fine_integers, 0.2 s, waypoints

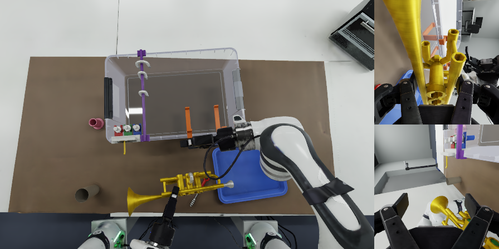R 467 8 302, -15 95 -26, -6 -27 -96, 89. L 306 37 233, 88 -27 -38, 36 -11 92, 57. Camera 460 4 891, 13 -1 -99, 1 -100 1
46652,786,30227,-18357,-527,1751,8897,30561,3714,23308,16560,12208,8171,5704

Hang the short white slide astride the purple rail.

44366,-1783,30615,-18987,1771,3050,8271,30551,3719,23304,16558,12208,8177,1607
